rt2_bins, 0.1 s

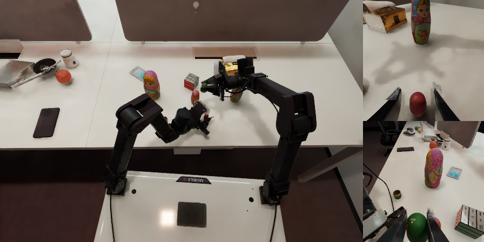R 409 -28 174, 4 96 -29, 100 -4 -1, 23. L 345 -55 35, 62 -71 -32, -75 -66 0, 44. Camera -187 45 866, 51 2 -86, 6 -100 1

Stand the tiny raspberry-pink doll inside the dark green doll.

0 128 128 128 128 128 128 225 129 128 129 128 127 128 129
